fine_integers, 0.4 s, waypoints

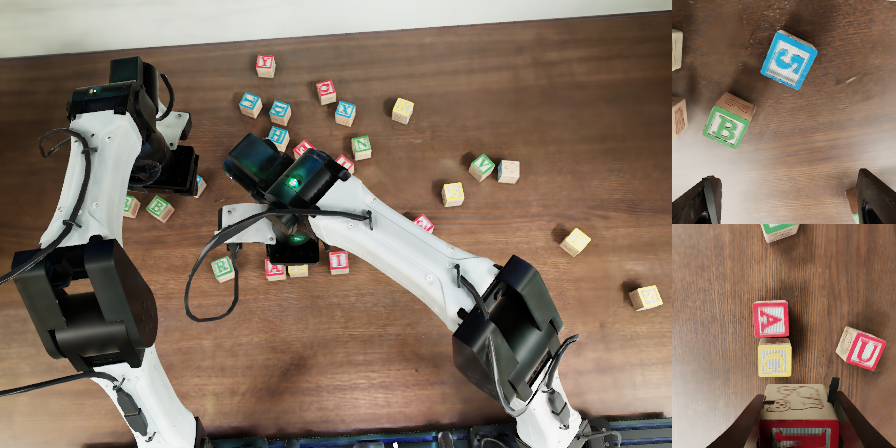R 305 105 129, 7 21 -97, 100 1 7, 30. L 411 284 105, 2 5 -100, -12 -99 -5, 65. Camera 47 15 902, 34 2 -94, -5 -100 -4
30503,10502,12909,-21209,-21588,-3050,2963,41079,28418,10550,-30857,1859,-270,6485

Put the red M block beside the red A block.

28198,13644,12285,-21209,-21617,-3002,0,42651,30499,10502,-30705,6248,-95,6526
